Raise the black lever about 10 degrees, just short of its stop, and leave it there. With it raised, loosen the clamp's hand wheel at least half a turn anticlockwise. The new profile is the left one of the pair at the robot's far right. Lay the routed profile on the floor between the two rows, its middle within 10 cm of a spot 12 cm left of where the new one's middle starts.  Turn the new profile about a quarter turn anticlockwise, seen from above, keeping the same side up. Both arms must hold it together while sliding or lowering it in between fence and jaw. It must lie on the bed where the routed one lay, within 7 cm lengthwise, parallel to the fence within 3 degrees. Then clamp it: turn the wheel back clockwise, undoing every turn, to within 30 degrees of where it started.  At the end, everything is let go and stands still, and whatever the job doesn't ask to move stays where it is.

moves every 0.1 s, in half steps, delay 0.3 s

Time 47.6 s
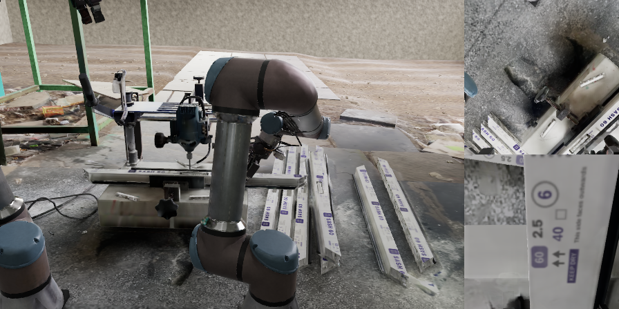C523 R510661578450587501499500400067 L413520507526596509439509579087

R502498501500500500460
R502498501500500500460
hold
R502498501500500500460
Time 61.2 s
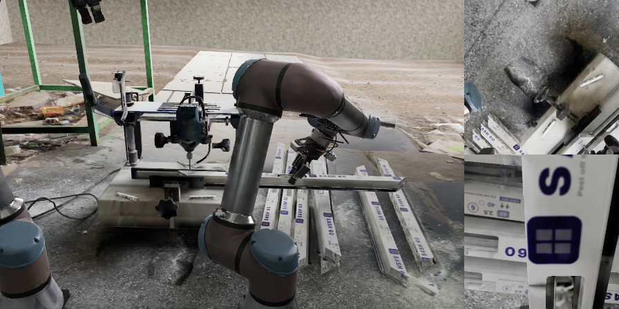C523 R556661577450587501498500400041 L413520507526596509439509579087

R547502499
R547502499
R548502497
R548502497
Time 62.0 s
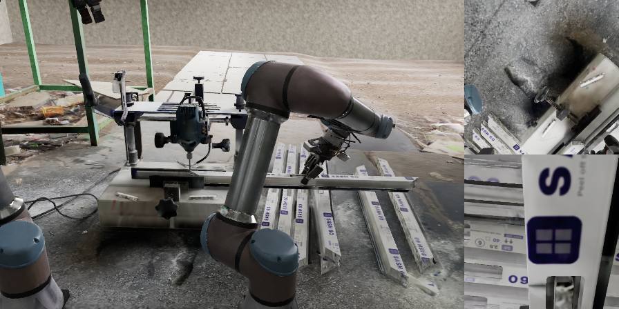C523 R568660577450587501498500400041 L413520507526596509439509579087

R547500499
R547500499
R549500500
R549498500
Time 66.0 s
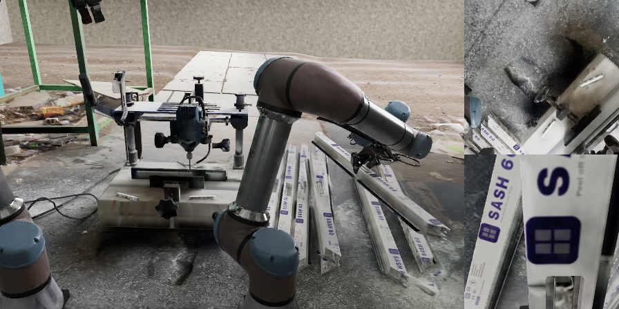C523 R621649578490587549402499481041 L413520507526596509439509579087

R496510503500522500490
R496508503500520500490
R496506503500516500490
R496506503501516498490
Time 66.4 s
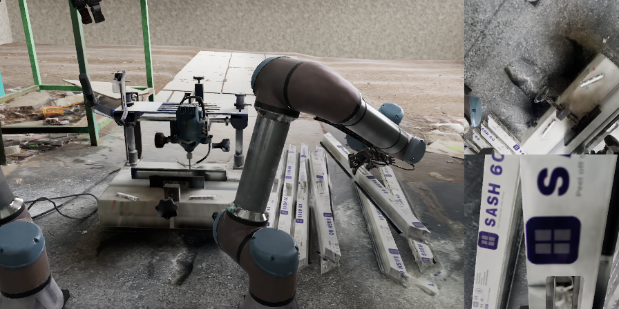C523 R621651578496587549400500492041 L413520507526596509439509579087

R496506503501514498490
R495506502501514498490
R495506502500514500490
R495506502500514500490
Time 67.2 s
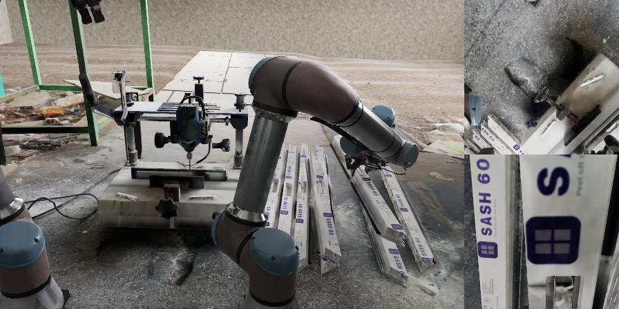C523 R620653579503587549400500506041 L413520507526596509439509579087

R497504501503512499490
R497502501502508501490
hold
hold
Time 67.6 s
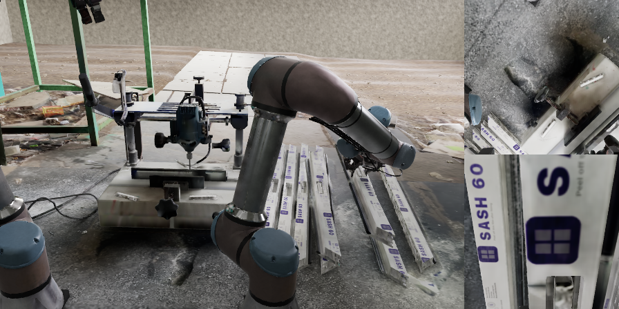C523 R620654579507587549401500513041 L413520507526596509439509579087

hold
hold
R501520503
R505576507
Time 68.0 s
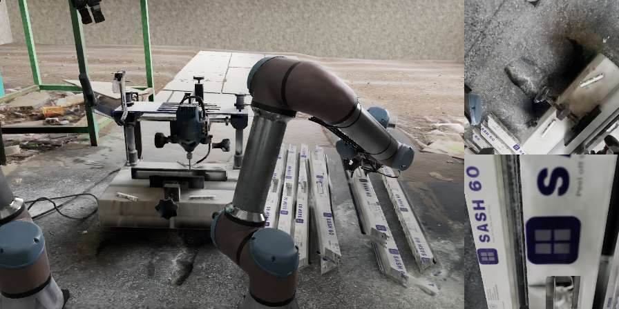C523 R620654579507587549401499515041 L413520507526596509439509579087

R507646508
R502708505
R494732499
R489706495
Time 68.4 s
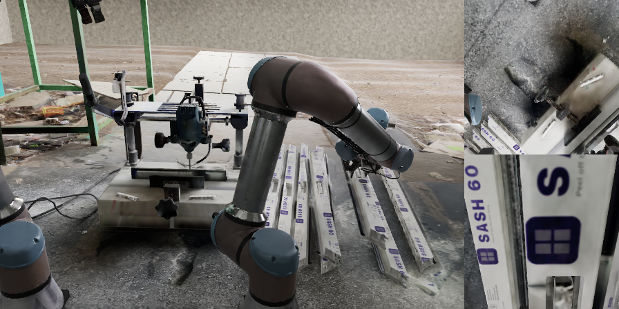C523 R620659579507586550401500515041 L413520507526596509439509579087

R488648492
R492592494
R494550495
R497526496
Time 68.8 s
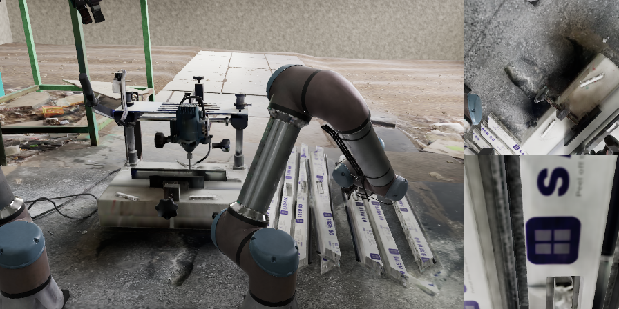C523 R620684579507586550401500515041 L413520507526596509439509579087

R498514499
R498510499
R500506500
hold
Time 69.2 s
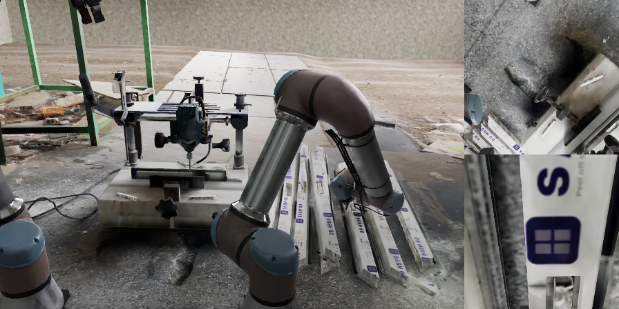C523 R619689579507586550401500515041 L413520507526596509439509579087

hold
hold
R500498500498498499523
R500498500498498499523
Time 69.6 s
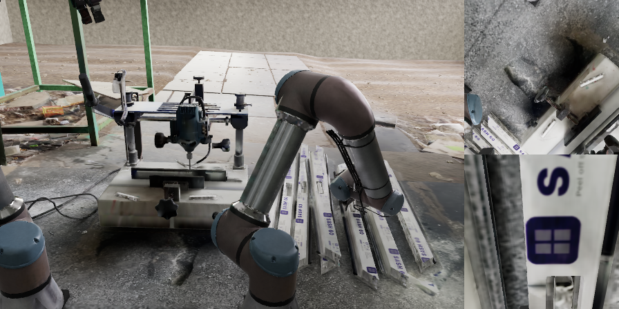C523 R619690579507587550401499515041 L413520507526596509439509579087

R500496500500500500523
R500496500501500498523
R501476498500500500516
R501458498
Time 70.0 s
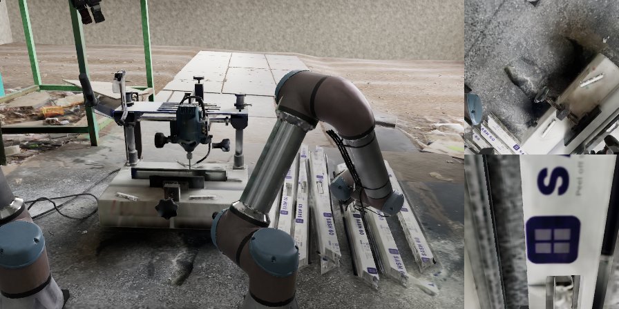C523 R619691579507587549401500515045 L413520507526596509439509579087

R521430497
R545408496
R577398494
R597396493
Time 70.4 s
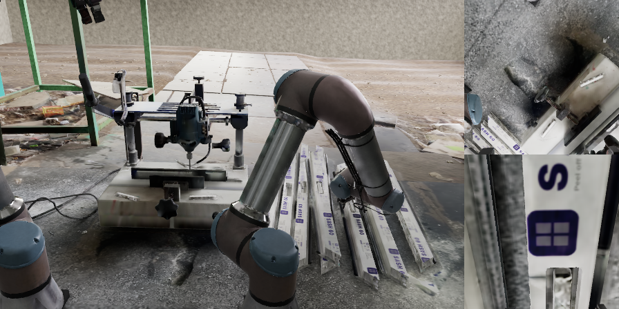C523 R619688579507587549401500514064 L413520507526596509439509579087

R614398492
R623398492
R596424492
R565448495
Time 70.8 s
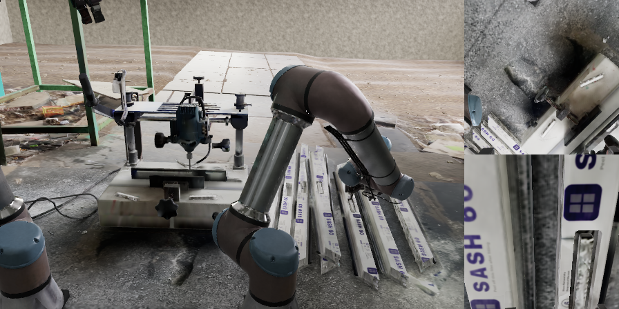C523 R628675578507587549401500514064 L413520507526596509439509579087

R538470496
R519486498
R510494498
R504498500
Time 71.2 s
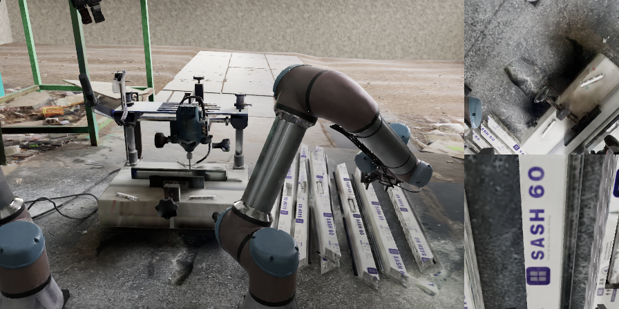C523 R639666578507587549401500514064 L413520507526596509439509579087

R503500499
hold
hold
hold
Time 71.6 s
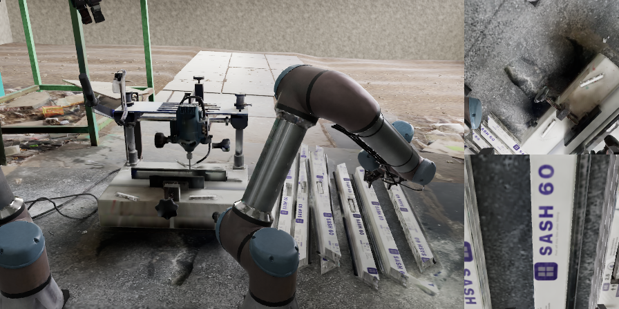C523 R641665578507587549401500514064 L413520507526596509439509579087

hold
R500534500
R504602502
R500670500
R498686499
R497650496
R496600496
R496556496
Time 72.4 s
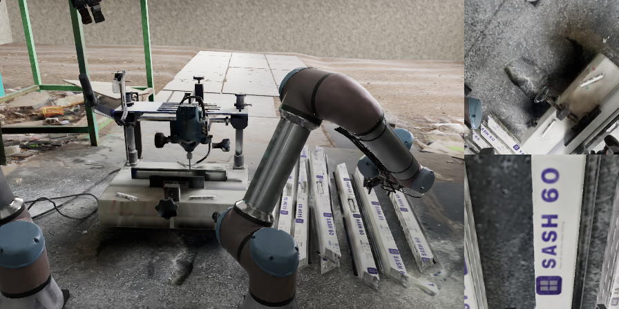C523 R641675578507587549401500514064 L413520507526596509439509579087

R496528498
R498514499
R498506499
hold
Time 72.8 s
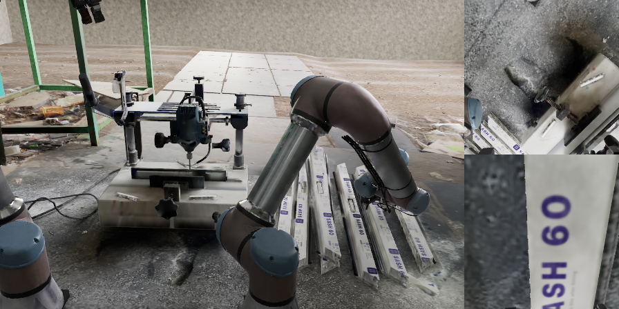C523 R641689577507587549401500514064 L413520507526596509439509579087

hold
hold
hold
R500498500501498498460
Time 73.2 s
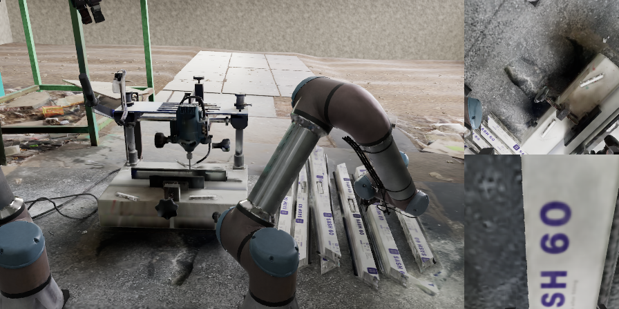C523 R641691577507587549401500514064 L413520507526596509439509579087

R500498500501498498460
R500498500500498500460
hold
R502498501500500500460
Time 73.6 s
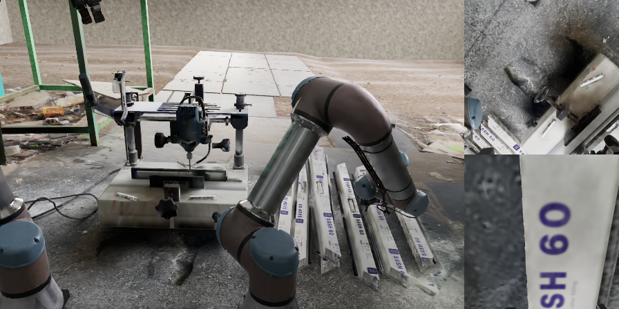C523 R640691577507587549401500514063 L413520507526596509439509579087

R502498501500500500460
R502498501500500500460
R502498501500500500460
hold
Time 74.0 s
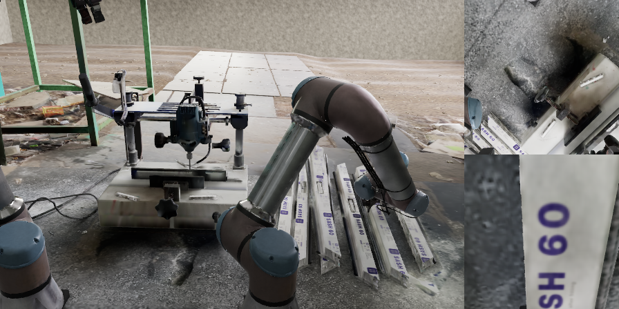C523 R640691577506587549401500514041 L413520507526596509439509579087

hold
R502476501
R502454501
R498408499
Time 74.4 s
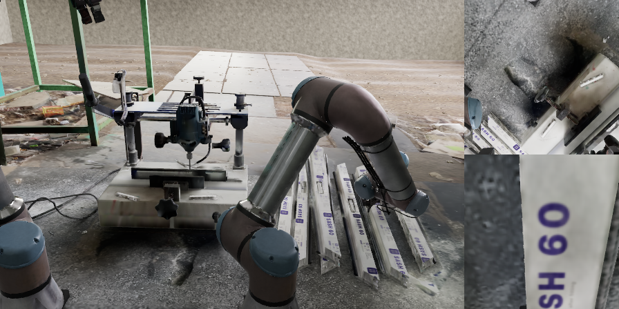C523 R640691577506587549401500514041 L413520507526596509439509579087

R497370496501496498490
R490350488500482500490
R484340479500468500490
R479362474502454501490
R478386473502444501490
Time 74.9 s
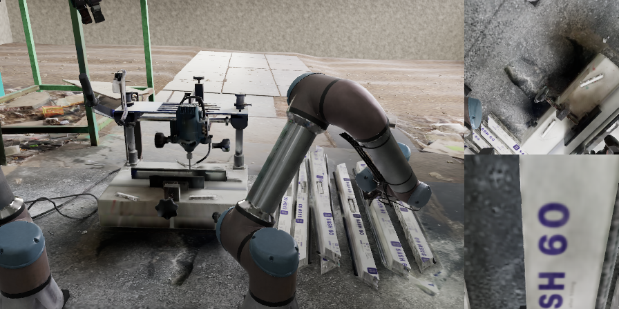C523 R640679577506587549401500513041 L413520507526596509439509579087

R479416476502438501490
R479440480502436501490
R482456482504434502490
R483464485504434502490
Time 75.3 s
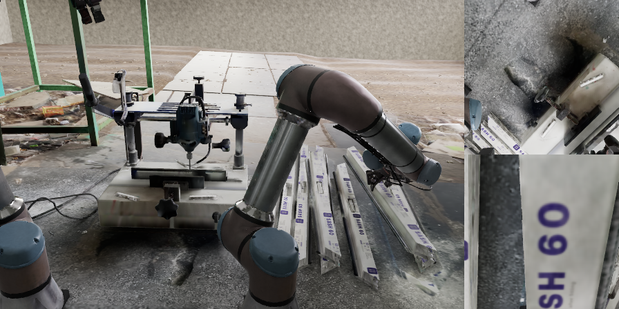C523 R639665575498587550400500496041 L413520507526596509439509579087

R483470485504434502490
R485474486504434502490
R483478485503432504490
R485478486503432504490
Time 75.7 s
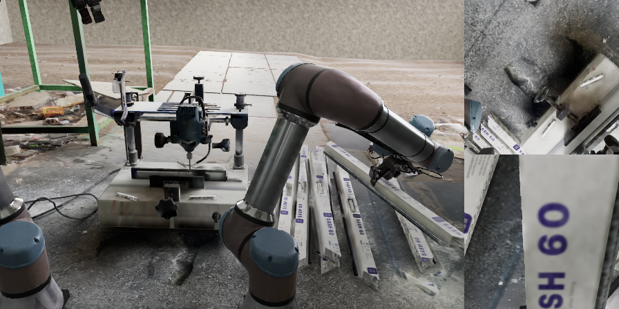C523 R636658572482586547406499466041 L413520507526596509439509579087

R483478485501432503490
R484478483501434503490
R484478483501434503490
R484478483501434503490
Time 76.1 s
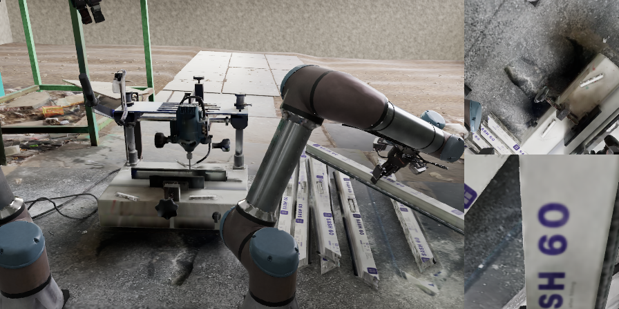C523 R635655570471586542417499444041 L413520507526596509439509579087

R484478483503432504490
R486478484503432504490
R486478484503432504490
R486478484501432503490
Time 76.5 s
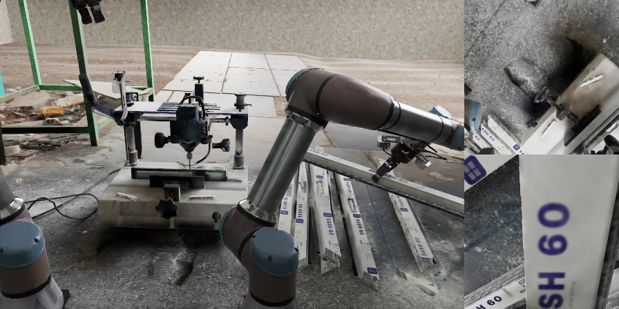C523 R633651568458585532438499421041 L413520507526596509439509579087

R484480483501434503490
R484480483501434503490
R484480483501434503490
R486480484501432503490
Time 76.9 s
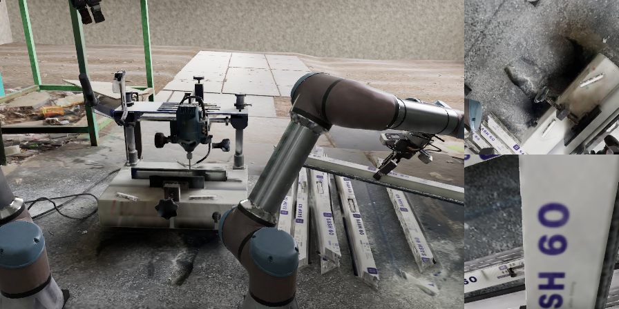C523 R632649566451585521460499408041 L413520507526596509439509579087

R488486487501448503490
R491490491501464503490
R494496495501480503490
R496500498499490502490
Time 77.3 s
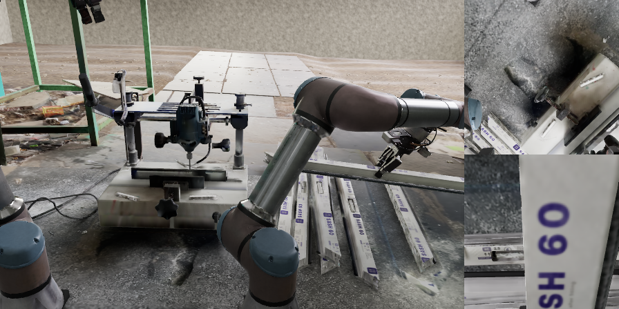C523 R630645564446584505490500401041 L413520507526596509439509579087

hold
R498504499
R498504499
hold
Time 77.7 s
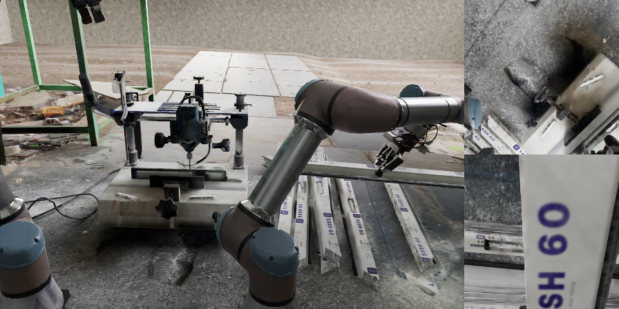C523 R629644564445584501498500400041 L413520507526596509439509579087

hold
hold
R481512511
R432540533501500503490
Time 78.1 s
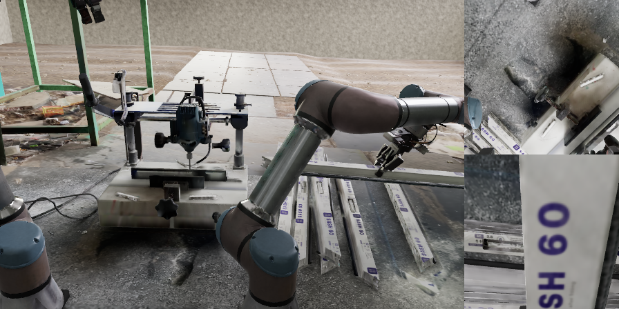C523 R629645564445584500499500400041 L413520507526596509439509579087

R361578558502500505490
R286608574503500508490
R313592561503500508490
R277602552502500510490
R276598536500500509490
R301584523501500507490
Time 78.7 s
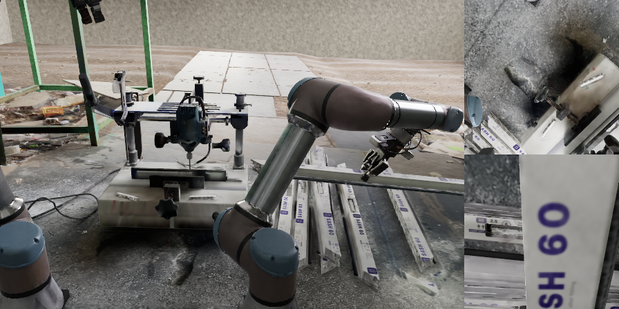C523 R612655571443582500499500400041 L413520507526596509439509579087

R352560513
R406536505
R450516502
R475506501
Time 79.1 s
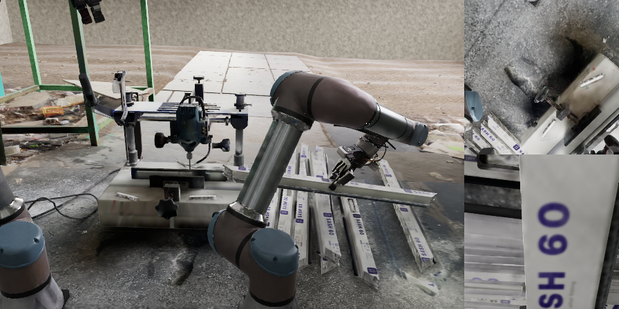C523 R587666575440580500499500400041 L413520507526596509439509579087

R488500501
R495498502
R499496502
hold
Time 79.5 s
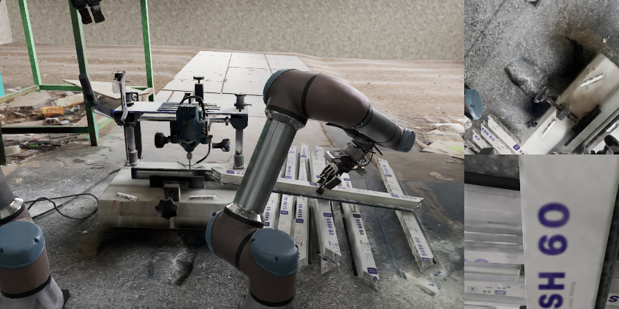C523 R582669575440580500499500400041 L413520507526596509439509579087

hold
R502498501500500500525
R502500501500500500525
R502498501500500500525
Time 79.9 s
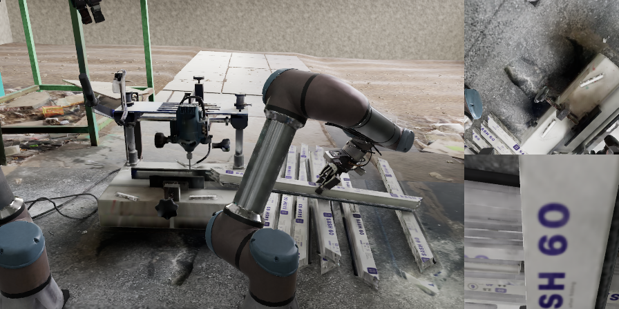C523 R581669575440580501499500400041 L413520507526596509439509579087

R502498501500500500525
R507482499499500502518
R514464498
R526430497
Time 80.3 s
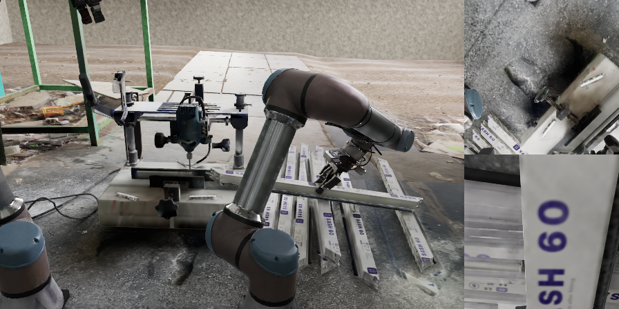C523 R581668575440580501499500400056 L413520507526596509439509579087

R537402498
R532414498
R523438498
R514464498
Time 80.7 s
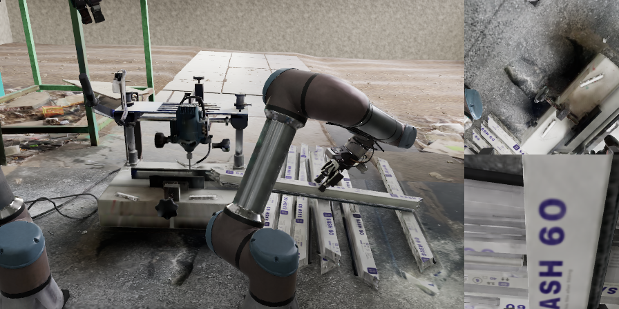C523 R583664575439579501499500400066 L413520507526596509439509579087

R508482497
R504492497
R501498498
R501500498
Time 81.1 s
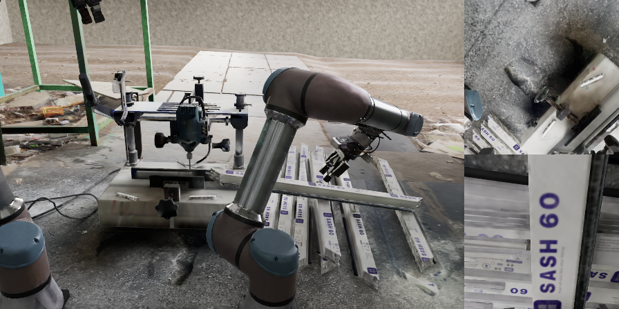C523 R586656575439579501499500400066 L413520507526596509439509579087

hold
R513502502499498497500
R549508509501498494500
R602514520501498489500
R665526527502500483500
R723536529503500477500
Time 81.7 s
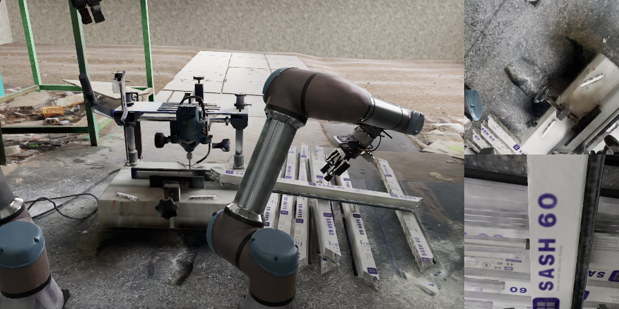C523 R587654575440580501499500400066 L413520507526596509439509579087

R769546525503500472500
R718540515500500478500
R736548506501500476500
R743554492499500475500
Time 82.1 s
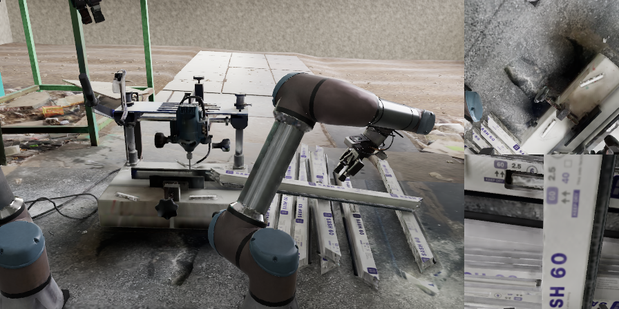C523 R608657578446584501500501400066 L413520507526596509439509579087

R758560481498500472500
R702550480497500479500
R690550474496502480500
R659544472497502483500
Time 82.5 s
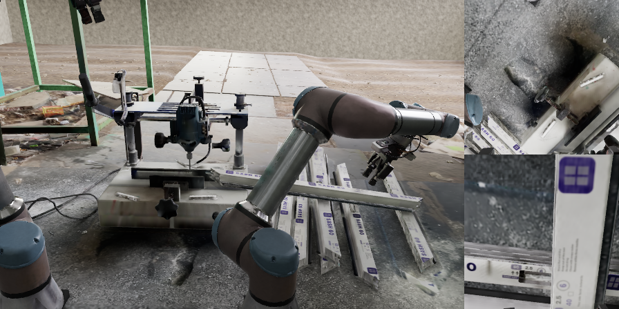C523 R633661579454589502500502400066 L413520507526596509439509579087

R629538475497502487500
R588528481498500490500
R553520488
R528514494
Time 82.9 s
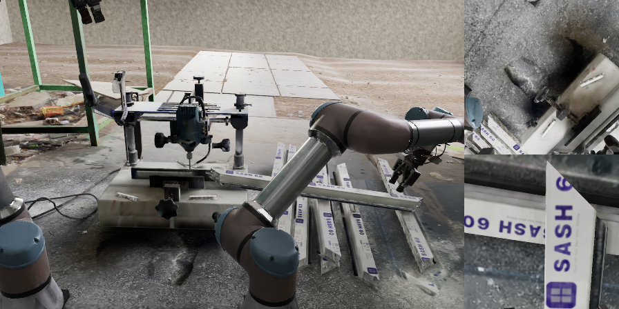C523 R660667576463593501499501400066 L413520507526596509439509579087

R513510497
R505510498
R503508499
R502508501
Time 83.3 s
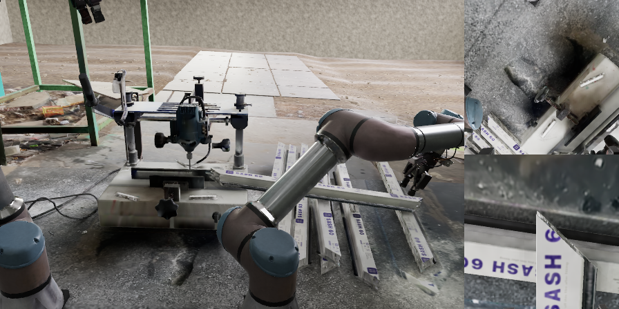C523 R666669575466594500500500400066 L413520507526596509439509579087

R500506500
R499504502
hold
hold
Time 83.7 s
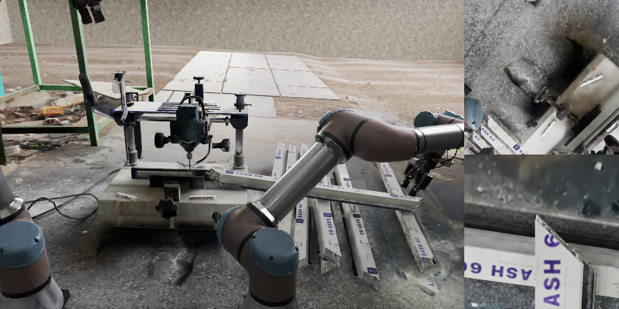C523 R667670574466594500500500400066 L413520507526596509439509579087

L508500506
L536502522501504498500
L577508547502506496500
L629516578503512495500
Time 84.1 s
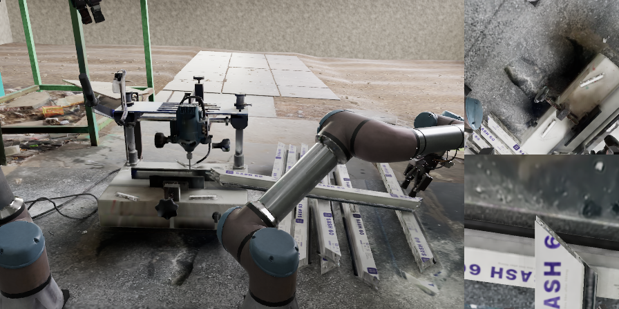C523 R667670574466594500500500400066 L413520507526596509439509579087

L683530607504516491500
L736548636505520489500
L695542611504516491500
L729562628505518489500
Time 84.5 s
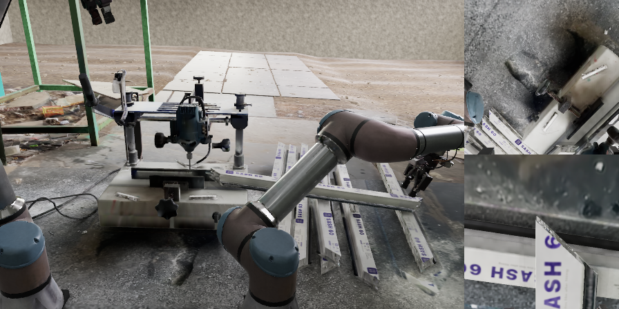C523 R667670575466594500500500400066 L423522514527596509441509580087

L762586642506522487500
L716574614505518489500
L757602630506522487500
L691582596504518491500
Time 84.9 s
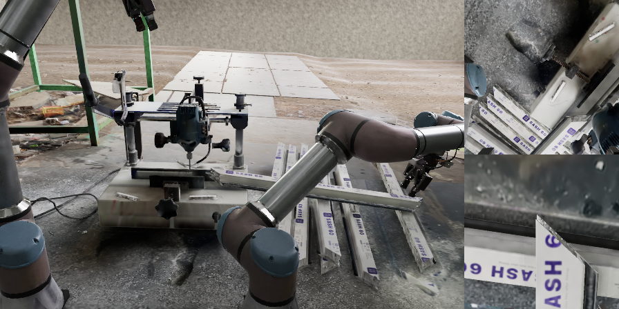C523 R666670575466594500500500400066 L446527527531595509447509584087

L736616614506522487500
L681592586504516491500
L730632604506522487500
L677606580504516491500
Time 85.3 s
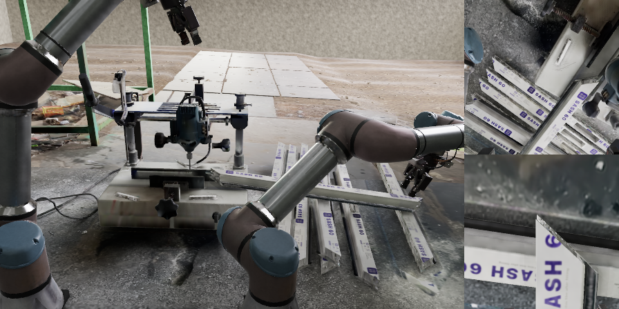C523 R666670575466594500500500400066 L477539544537592508456510589087

L725652595506522487500
L673622571505516489500
L717670584506522487500
L665636563505516489500
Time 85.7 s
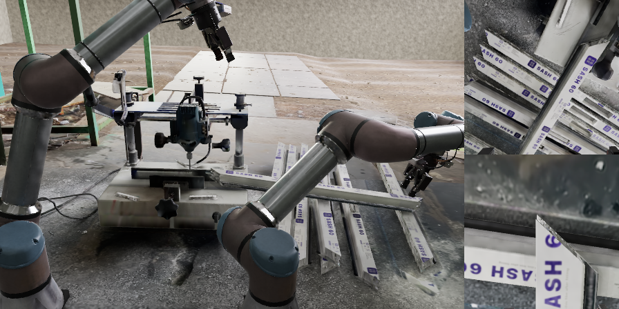C523 R666670575466594500500500400066 L499551554541591508462510592087

L706686571506522487500
L655646553505516489500
L688696558506522487500
L642652542505516489500
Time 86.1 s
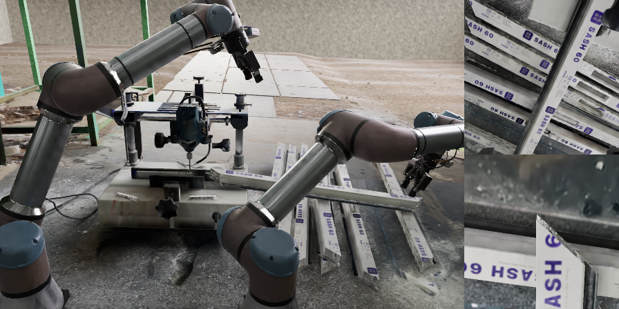C523 R666670575466594500500500400066 L525570564547588506471509595087

L670700545508520488500
L627656532506516492500
L649700532508520488500
L658732528509522487500
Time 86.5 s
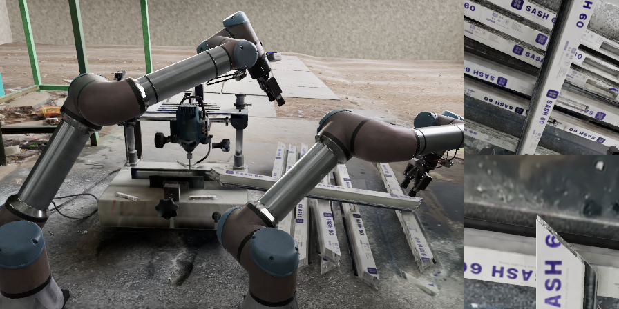C523 R667670575466594500500500400066 L543588570551586505478508597087

L626692521508518488500
L629716515508520488500
L619722508508520488500
L613730503508520488500
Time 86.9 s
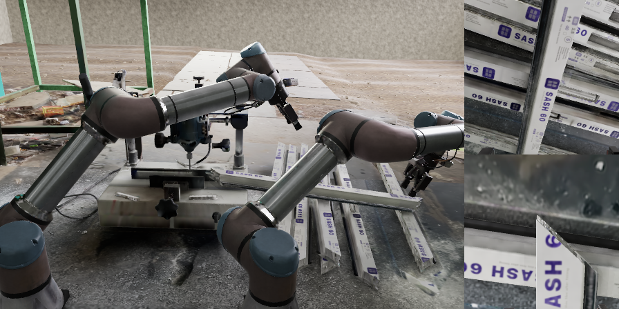C523 R667670575466594500500500400066 L563615575556583503487505599087

L600718496508520488500
L580686493507516490500
L555640492505512494500
L535592493503508495500
